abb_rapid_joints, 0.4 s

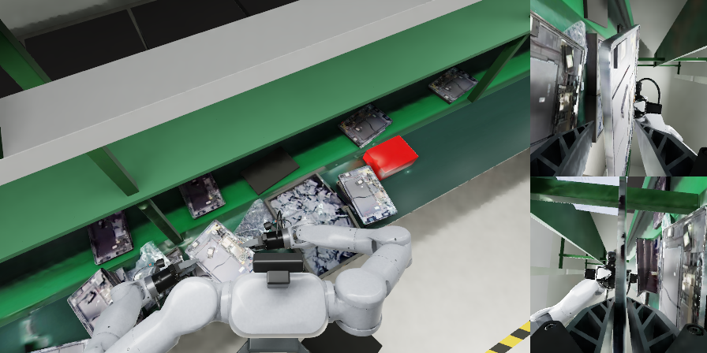R joints -40 -49 -12 -98 122 24 33, 224 118 190, -18 98 -3, 5 -2 -100, 8. L joints 171 -38 -123 -102 -93 42 -62, 161 279 191, 51 -84 -20, 13 -16 98, 35. Camera -83 20 1292, 48 1 -88, 0 -100 -1
T_ROB_R: MoveAbsJ [-39.9,-48.6,-11.9,-98.0,121.9,23.7,33.4], vmax, fine, tool0;
T_ROB_R: g_MoveTo 8.0;
T_ROB_L: MoveAbsJ [171.2,-38.0,-122.8,-102.4,-93.2,42.2,-61.6], vmax, fine, tool0;
T_ROB_L: g_MoveTo 34.6;

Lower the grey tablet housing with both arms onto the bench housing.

T_ROB_R: MoveAbsJ [-47.8,-51.0,-12.8,-103.7,121.4,7.8,25.9], vmax, fine, tool0;
T_ROB_R: g_MoveTo 0.0;
T_ROB_L: MoveAbsJ [175.0,-54.4,-128.6,-108.2,-88.5,41.9,-53.1], vmax, fine, tool0;
T_ROB_L: g_MoveTo 29.4;
